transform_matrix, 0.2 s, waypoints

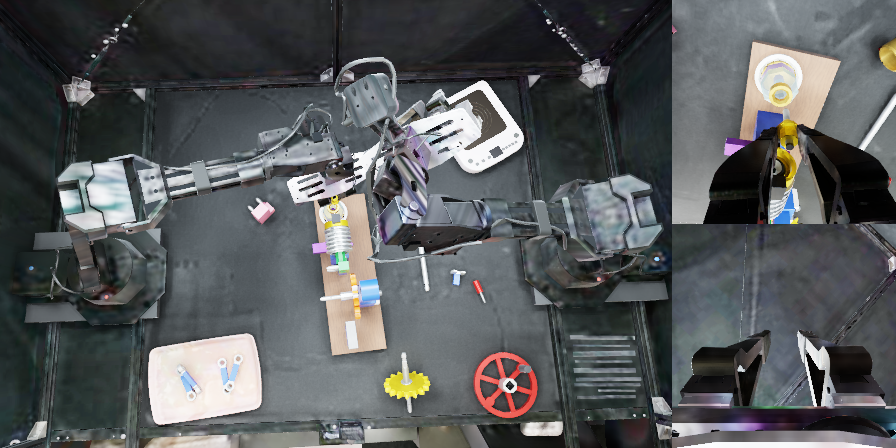R 148 -110 450, 85 -28 -45, -11 73 -68, 23. L 117 18 137, -3 -3 -100, 34 -94 2, 12. Camera -158 24 1053, 23 -1 -97, -4 -100 0
right matrix: -0.515 -0.113 0.849 0.148 -0.626 0.727 -0.283 -0.110 -0.585 -0.678 -0.445 0.450; gripper: 0.023
left matrix: 0.941 0.338 -0.027 0.117 0.337 -0.941 -0.029 0.018 -0.035 0.018 -0.999 0.137; gripper: 0.012

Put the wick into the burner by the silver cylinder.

right matrix: -0.513 -0.113 0.851 0.149 -0.630 0.723 -0.283 -0.110 -0.583 -0.681 -0.442 0.449; gripper: 0.024
left matrix: 0.938 0.345 -0.011 0.117 0.345 -0.938 -0.001 0.019 -0.010 -0.002 -1.000 0.126; gripper: 0.000
